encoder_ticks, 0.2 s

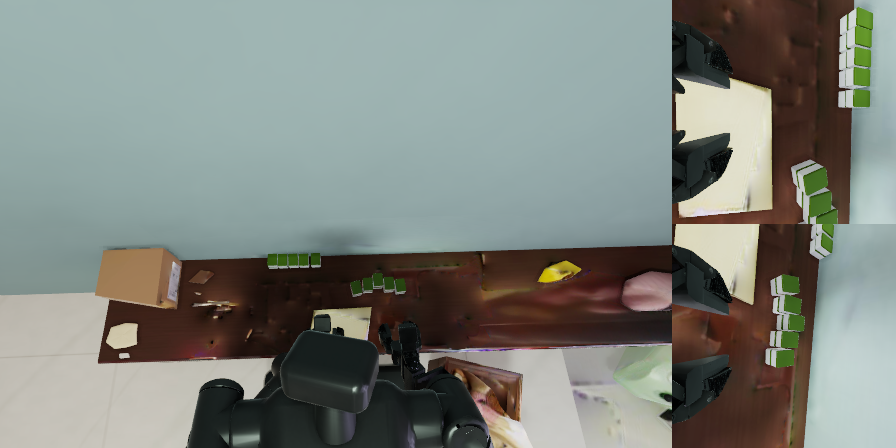R joints 52 -18 7 -143 -17 39 -19, 238 -204 89, 69 4 -73, 7 -100 2, 51. L joints 19 20 -41 -125 49 40 65, 237 33 44, 52 -1 -86, -1 -100 0, 57. Camera 72 -7 1395, 38 -1 -93, -5 -100 -1
2643,1839,2123,420,1849,2487,1837,51,2262,2270,1584,630,2604,2508,2785,57

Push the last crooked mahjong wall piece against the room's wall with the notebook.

2549,1894,2247,454,1825,2592,1702,51,2316,2394,1687,540,2678,2508,2745,82
